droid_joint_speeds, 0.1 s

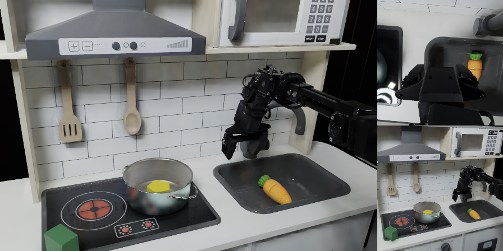R joints -12 12 -9 5 71 -14, 386 -66 70, 29 3 -96, 2 -100 -2, 51. Camera -99 289 356, 83 -41 -38, -42 -90 4

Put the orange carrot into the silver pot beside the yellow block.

[-0.17, 0.23, -0.14, -0.11, 0.06, -0.29, 0.00]
